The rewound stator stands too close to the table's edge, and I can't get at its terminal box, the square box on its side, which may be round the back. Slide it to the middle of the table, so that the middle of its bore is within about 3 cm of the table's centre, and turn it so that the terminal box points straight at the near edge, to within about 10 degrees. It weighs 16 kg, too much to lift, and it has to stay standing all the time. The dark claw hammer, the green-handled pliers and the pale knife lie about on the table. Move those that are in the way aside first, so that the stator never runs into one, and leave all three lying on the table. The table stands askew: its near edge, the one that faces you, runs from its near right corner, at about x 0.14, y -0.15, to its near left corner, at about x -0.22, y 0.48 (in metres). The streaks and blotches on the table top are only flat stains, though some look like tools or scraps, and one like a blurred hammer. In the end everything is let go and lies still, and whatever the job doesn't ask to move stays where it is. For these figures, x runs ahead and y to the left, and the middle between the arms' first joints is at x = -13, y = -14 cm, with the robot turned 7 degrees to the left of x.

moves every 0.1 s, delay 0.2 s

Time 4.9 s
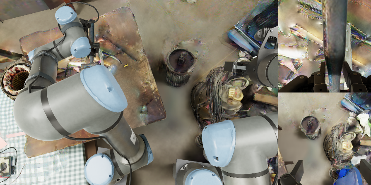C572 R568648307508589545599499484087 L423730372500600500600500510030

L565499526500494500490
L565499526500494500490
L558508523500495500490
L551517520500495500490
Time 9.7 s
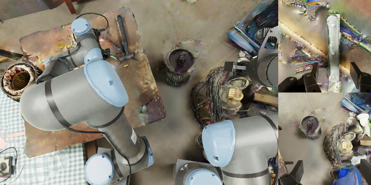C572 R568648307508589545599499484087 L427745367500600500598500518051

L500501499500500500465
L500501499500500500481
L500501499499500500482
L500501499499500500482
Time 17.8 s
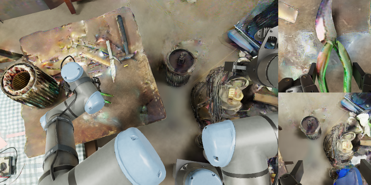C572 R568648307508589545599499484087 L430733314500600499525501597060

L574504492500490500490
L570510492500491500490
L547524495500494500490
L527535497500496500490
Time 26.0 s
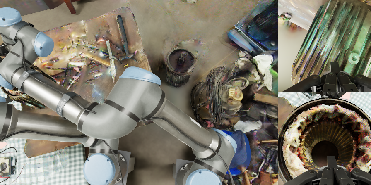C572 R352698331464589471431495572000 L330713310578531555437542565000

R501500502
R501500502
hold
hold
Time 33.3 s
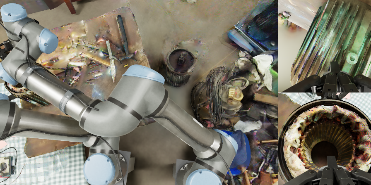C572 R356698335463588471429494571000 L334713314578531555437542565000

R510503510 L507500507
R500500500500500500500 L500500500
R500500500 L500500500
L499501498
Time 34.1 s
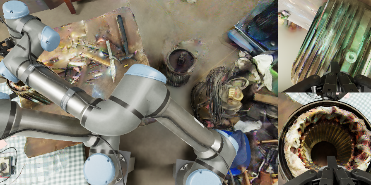C572 R357697337463588471430494571000 L335713315578531555437542565000

R506504506 L504500504
R508504507 L504499504
R510504509 L505499505
R511504510 L507499507
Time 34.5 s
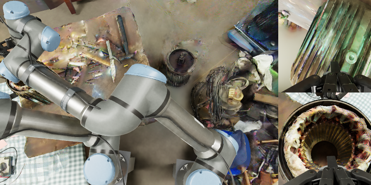C572 R357697337463588471430494571000 L336713315578531555437542565000

R512504511 L508500508
R500500500500500500500 L500500500
R500500500
R495500496 L495500495
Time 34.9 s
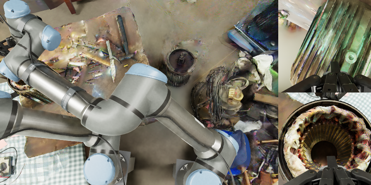C572 R359697338463589471430494571000 L337713316578531555437542565000

R496501496 L496501496
R496500496 L497501497
R501503501 L502500502
R505507504499500499500 L504500505
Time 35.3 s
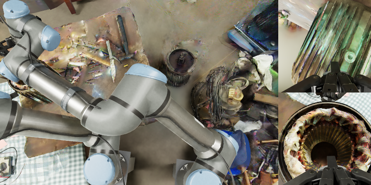C572 R358697337463589472430494572000 L336713315578531555437542565000

R506505505 L505500506
R505502504 L504500505
R506503506 L505500504
R509503508 L507499506
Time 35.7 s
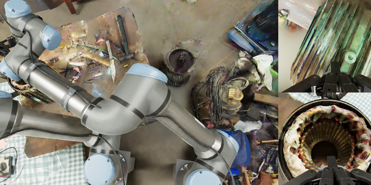C572 R359697338464588471430495571000 L337713317578531555437542565000

R500500500500500500500 L500500500
L500500500
hold
L498499499
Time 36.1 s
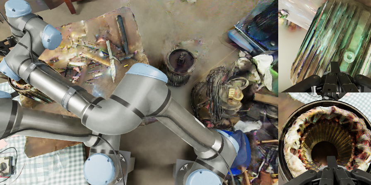C572 R359697338464588471430495571000 L337713317578531555437543565000

hold
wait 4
R503499503500500499500 L503500502
R506498506 L506500504
R507499507 L507500505
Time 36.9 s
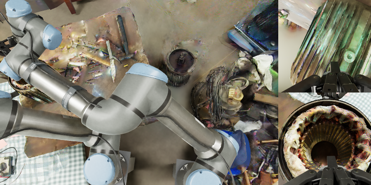C572 R359697338464588471430495571000 L337713316578531555437542565000

R507503507 L506498505
R500500500500500500500 L500500500
L500500500
R495500495 L493500495
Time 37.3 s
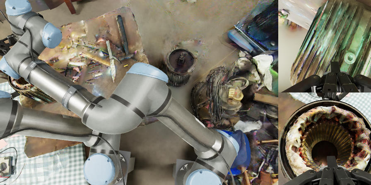C572 R360696339464588471430495571000 L338713317578531555437542565000

R495500496 L497500497
R496500497 L497500498
R502503503 L503499502
R505506505501501499500 L506498505
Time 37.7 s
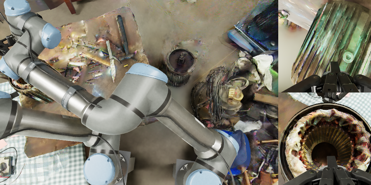C572 R359696338463588471430494571000 L336713316578531555437542565000

R506505506 L507498506
R505502505 L506497505
R507501507 L505498505
R509501508 L506498506
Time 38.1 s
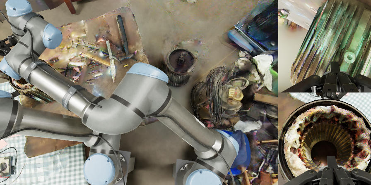C572 R360697339464589471430494571000 L338713317578531555437543565000

R510501510 L508499508
R511502510 L509499508
R500500500500500500500 L500500500
hold
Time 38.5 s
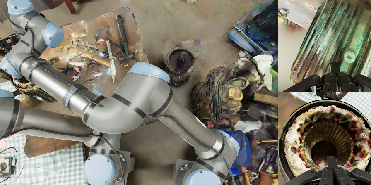C572 R361697340464589471430494571000 L339713318578531555437542565000

R495500497 L502500502
R496500497
R496500497
R502503502500501499500 L502498503
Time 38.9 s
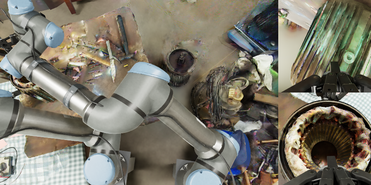C572 R360696340463588471430494571000 L339713318578531555437543565000

R505503506500501498500 L504497504
R507503507 L505498505
R506502506 L506498505
R500500500 L500500500
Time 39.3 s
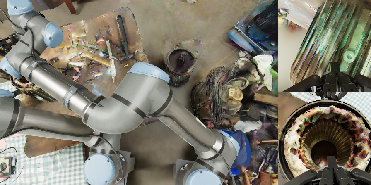C572 R361696341464589472430495571000 L339713319578531555437542565000

R500500500500500500500 L500500500
R495500496 L493500496
R495501496 L495501496
R496500497 L497501497
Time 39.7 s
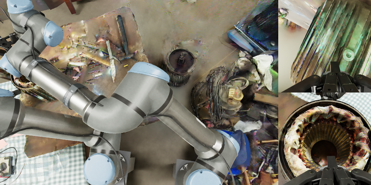C572 R361697341464589471430495571000 L339712319578531555437542565000

R502503502 L503502501
R506505504 L506502503
R507504506 L506502504
R506501505 L505500504
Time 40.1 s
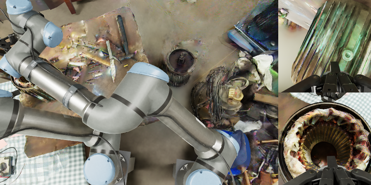C572 R361697341464589471430495571000 L339713318578531555437543565000

R508501507 L505500504
R510501509 L506499505
R511501510 L508500507
R511502510 L508500508
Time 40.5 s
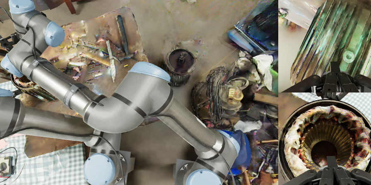C572 R362697341463588471430494571000 L340713319578531555437542565000

R511502510 L508500508
R500500500500500500500 L500500500
R500500500 L500500500
R494500495 L494500495
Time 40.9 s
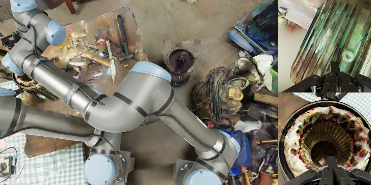C572 R364696343463588471430494571000 L342713321578531555437542565000

R496501496 L495501496
R496500497 L497501497
hold
hold
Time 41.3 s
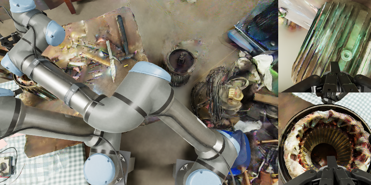C572 R362696341463588471430494571000 L341713320578531555437542565000

R500503499
R500503499
R500502499
hold
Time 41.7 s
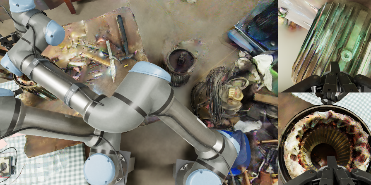C572 R362696341463588471430494571000 L341713320578531555437542565000

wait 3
R504502504500501499500 L501500502
R508504507 L503500503
R509503508 L505500504
R507502506 L506500504
R507499507 L506499505
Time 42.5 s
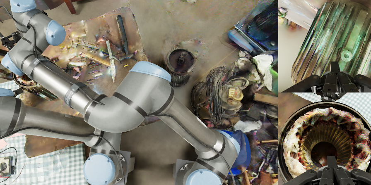C572 R364697343464589471430495571000 L341713320578531555437543565000

R509500509 L506498506
R511500510 L507498507
R512500512 L508498508
R500500500500500500500 L500500500
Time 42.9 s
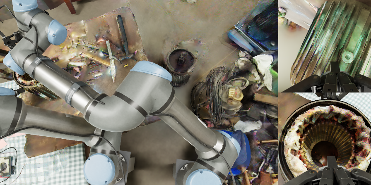C572 R365697343464588471430495571000 L343713321578531555437542565000

R500500500 L500500500
R492500494 L499500499
R493500494 L498500498
R501501502501501499500 L498497500
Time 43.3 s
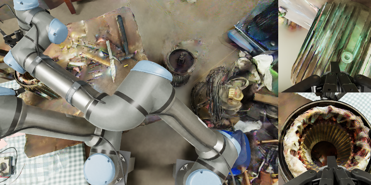C572 R364697343464588471430495571000 L343714321578531555437543565000

R509502508 L502496504
R510502508 L504496506
R507498506 L504497505
R507498507 L505498505
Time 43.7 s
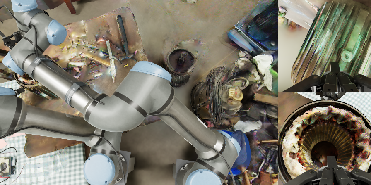C572 R365698343464589471430495571000 L343713322578531555437543565000

R509498509 L506499506
R511499511 L508499507
R500500500500500500500 L500500500
R500500500 L500500500
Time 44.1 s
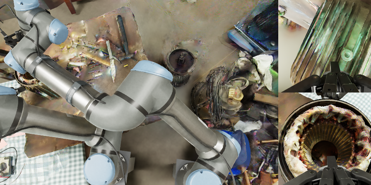C572 R366697344464589471430495571000 L343713322578531555437543565000

R495500495 L492499494
R496500497 L495500496
R497500497 L497500498
R503500503 L502500502
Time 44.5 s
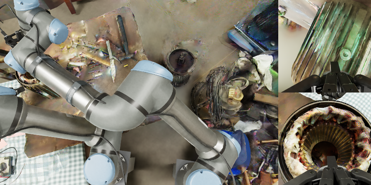C572 R365697344464589471430495571000 L343713322578531555437542565000

R507500506 L505500504
R508498508 L507500505
R506498506 L506499505
R507499507 L506498505
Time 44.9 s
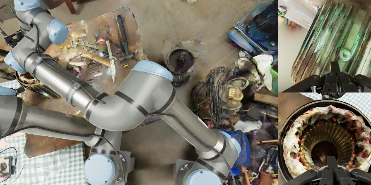C572 R366698344464589471430495571000 L344713322578531555437543565000

R509499509 L506499506
R511500511 L507499506
R512500512 L508499508
R500500500500500500500 L500500500
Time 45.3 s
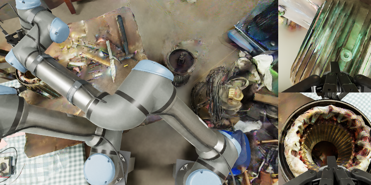C572 R367697345464589470429495570000 L345713323578531555437542565000

R500500500 L500500500
R495500496 L492500494
R496500497 L495500496
R497500498 L497500497
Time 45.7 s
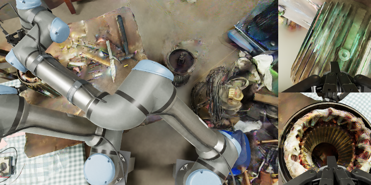C572 R367698345464589470429495571000 L345713323578531555437542565000

hold
hold
R504499505500501500500 L502499502
R507498509501502499500 L504498504
R508499509 L506498505
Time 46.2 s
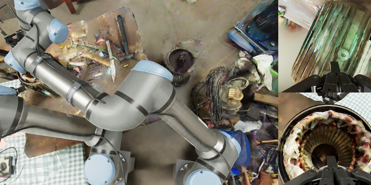C572 R366697344464589470429495571000 L344713323578531555437542565000

R506498506 L506498505
R506498505 L506499505
R508498507 L506499506
R510499509 L507499506
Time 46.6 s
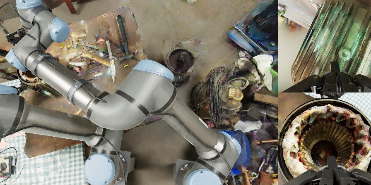C572 R367697346464589471430495571000 L346713324578531555437543565000

R512499510 L508499507
R512500511 L509499507
R500500500500500500500 L500500500
R500500500
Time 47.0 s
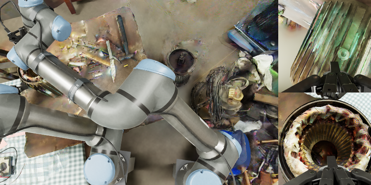C572 R369697347464589471430495571000 L346713325578531555437542565000

R494501494 L491500493
R496500495 L492499494
R497499497 L494499496
R504500503 L502499502
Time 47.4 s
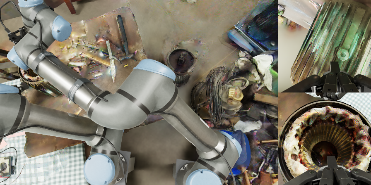C572 R368697346464589471430495571000 L345713324578531555437542565000

R508500507 L504498505
R508500508 L505498506
R506498506 L505498505
R507498507 L505498505
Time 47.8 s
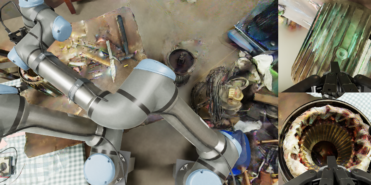C572 R369697347464589471430495571000 L346713325578531555437543565000

R509500508 L506498506
R511501510 L507499507
R513501512 L508499506
R514501512 L509499507
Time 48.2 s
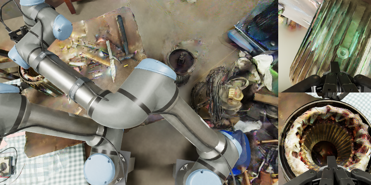C572 R370697348464588470429494571000 L348713326578531555437542565000

R500500500500500500500 L500500500
R500500500 L500500500
R494500495
R495500496
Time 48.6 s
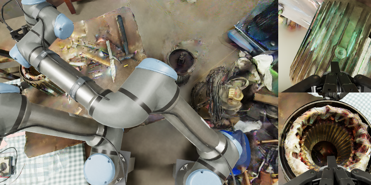C572 R370697348463588470429495571000 L348713327578531555437542565000

R497500497
R503501504500501499500 L502499501
R507503507501502499500 L505499502
R508503508 L506499504
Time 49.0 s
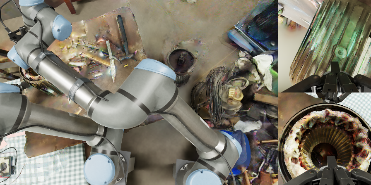C572 R369697347464589471429495571000 L348713327578531555437542565000

R507502506 L506499505
R507499507 L506499506
R509499509 L508498507
R500500500 L500500500
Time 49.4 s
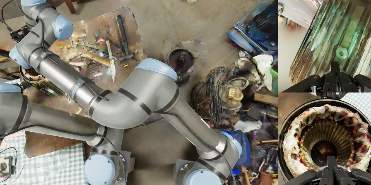C572 R371697349464589471430495571000 L349713327578531555437542565000

R500500500 L500500500
R495500495 L492500494
R497498497 L494500496
R497498497 L497500498
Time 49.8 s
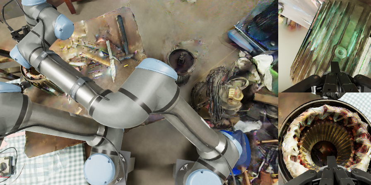C572 R371698349464589472431495572000 L349713327578531555437542565000

R503498503 L503499502
R507497506499499500500 L505499504
R508497507 L506499505
R506498506 L505499505
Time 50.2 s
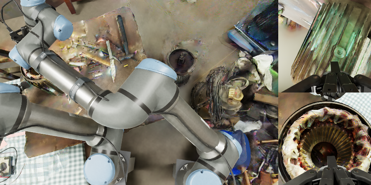C572 R371697349464589472430495572000 L349713327578531555437543565000

R506502505 L506499505
R508502507 L507499505
R510502509 L508498506
R512502510 L509498508
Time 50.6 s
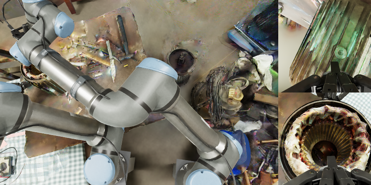C572 R372696350464588470429495571000 L350713328578531555437542565000

R500500500500500500500 L500500500
R500500500 L500500500
R494500495 L493500494
R496500496 L497499497
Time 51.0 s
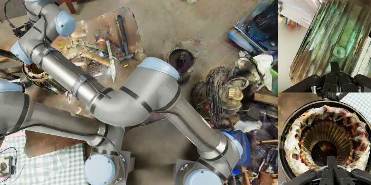C572 R373696351464588470430495571000 L350713328578531555437542565000

R497499497 L497500498
hold
hold
hold
